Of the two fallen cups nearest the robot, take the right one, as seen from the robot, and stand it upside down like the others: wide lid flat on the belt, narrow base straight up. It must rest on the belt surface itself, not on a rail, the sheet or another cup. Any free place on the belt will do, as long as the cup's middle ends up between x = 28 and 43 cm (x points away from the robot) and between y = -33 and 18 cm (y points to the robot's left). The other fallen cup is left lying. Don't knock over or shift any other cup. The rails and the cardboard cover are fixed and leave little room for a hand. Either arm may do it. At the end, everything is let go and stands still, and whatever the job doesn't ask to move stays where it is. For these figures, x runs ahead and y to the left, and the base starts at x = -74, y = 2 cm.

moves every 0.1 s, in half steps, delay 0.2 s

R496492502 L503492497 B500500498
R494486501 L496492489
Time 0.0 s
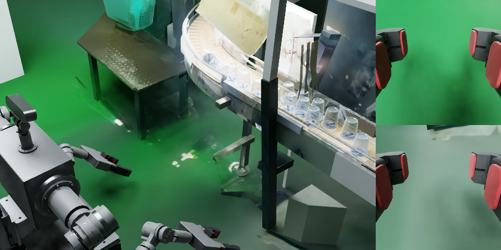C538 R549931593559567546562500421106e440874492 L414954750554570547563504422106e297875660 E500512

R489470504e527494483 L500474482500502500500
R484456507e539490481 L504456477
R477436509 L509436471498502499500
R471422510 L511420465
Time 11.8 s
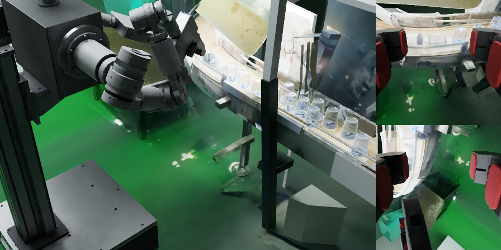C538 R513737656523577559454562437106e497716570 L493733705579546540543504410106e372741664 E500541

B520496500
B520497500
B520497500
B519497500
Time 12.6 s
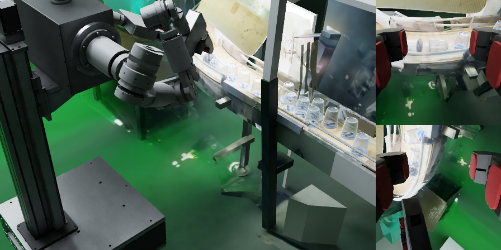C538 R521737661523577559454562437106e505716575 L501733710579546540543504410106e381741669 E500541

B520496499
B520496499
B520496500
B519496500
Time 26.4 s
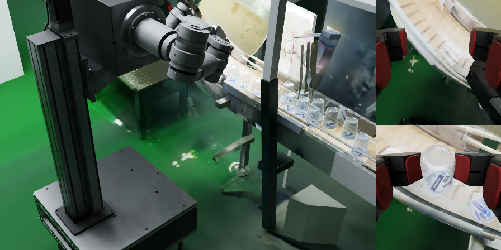C538 R546763736537571560585499448030e534694607 L507732761542581540584481449106e430692752 E500541

R524534512e488516498
R521530509e488512498
R513522506
R510514503
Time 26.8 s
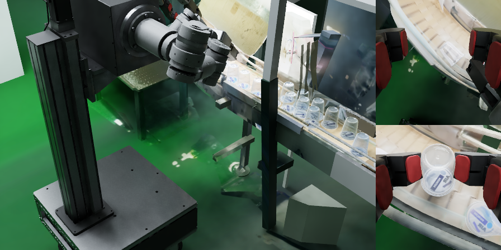C538 R552770739537571559585499448030e533697607 L507732761542581540584481449106e430692752 E500541

R507508501
R504504498
R506502499
R504504498
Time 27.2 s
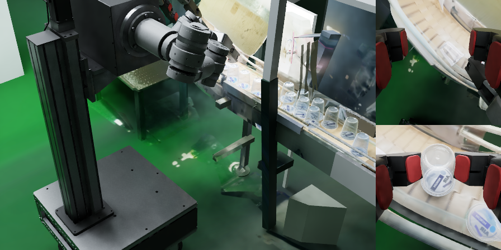C538 R553773739537571559585499448030e532697607 L507732761542581540584481449106e430692752 E500541

R503504500
R506502499
hold
hold
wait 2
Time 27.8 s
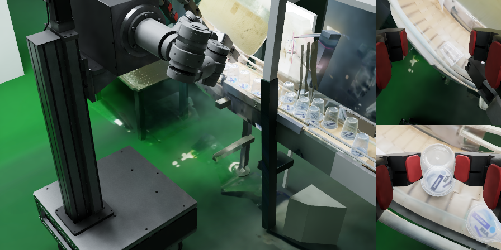C538 R553773739537572559585499448030e532697607 L507732761542581540584481449106e430692752 E500541

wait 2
R500504500
R500506500
R500506500
R498508499
R500506500
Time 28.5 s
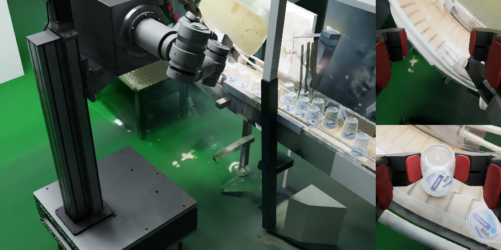C538 R553774740537571559585499448030e532697607 L507732761542581540584481449106e430692752 E500541

R500504500
R500506500
R500508500
R500508500
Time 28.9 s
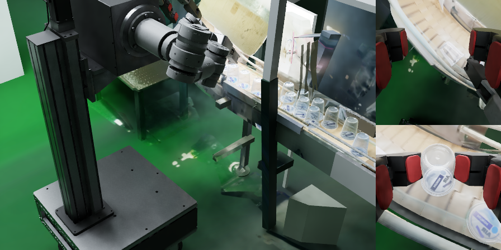C538 R553775740537571559585499448030e532698607 L507732761542581540584481449106e430692752 E500541

R500504500
R500500500500500500482
R500500500500500500482
R500500500500500500482
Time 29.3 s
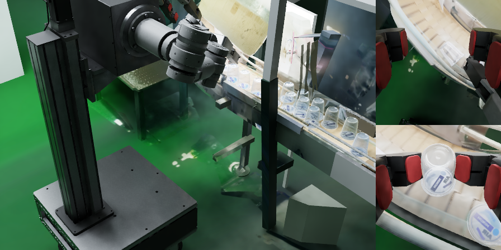C538 R553776740537571560585499448028e531698607 L507732761542581540584481449106e430692752 E500541

hold
R498500499500500500540
R498498499500500500540
R500496497500500500540
R497494497500500500510
R493484489500500500505
R488474480
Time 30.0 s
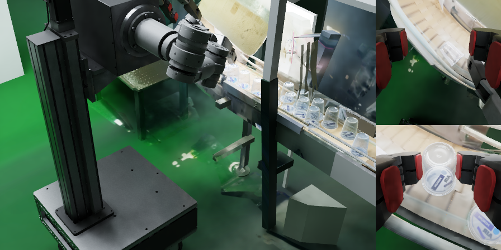C538 R553776740537571560585499448070e532698606 L507732761542581540584481449106e430692752 E500541

R483460468500500500537
R479450459500500500540
R476444457500500500509
R476442454e508510491
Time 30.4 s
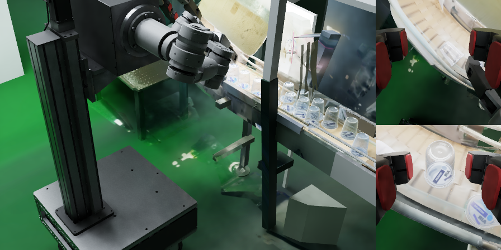C538 R549770734536572560586499448102e535699605 L507732761542581540584481449106e430692752 E500541

R476446457e501514493
R479452462
R487464471
R492476478
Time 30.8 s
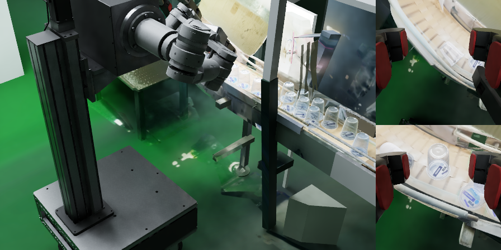C538 R544758725537571560585499448106e538700603 L507732761542581540584481449106e430692752 E500541

R495488491
Re493506499
hold
hold
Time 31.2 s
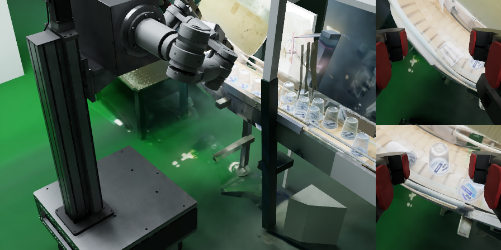C538 R542754722537571560585499448106e539700603 L507732761542581540584481449106e430692752 E500541

hold
hold
hold
hold
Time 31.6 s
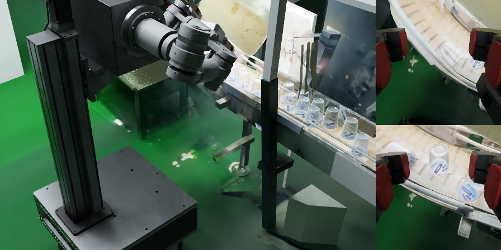C538 R542754722537571560585500448106e538700602 L507732761542581540584481449106e430692752 E500541

hold
hold
hold
hold
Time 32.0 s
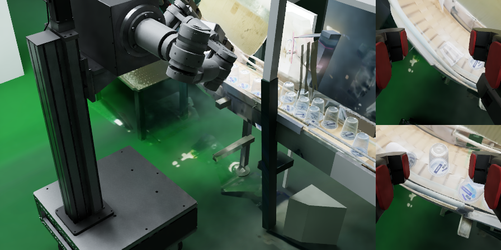C538 R542754722537571560585500448106e538700602 L507732761542581540584481449106e430692752 E500541

hold
hold
hold
hold
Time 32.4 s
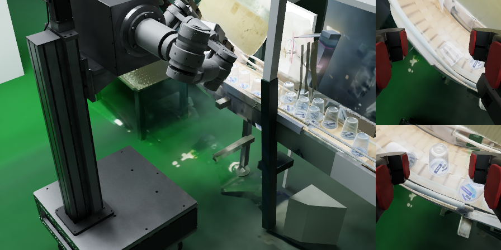C538 R542754722537571560585500448106e538700602 L507732761542581540584481449106e430692752 E500541

done
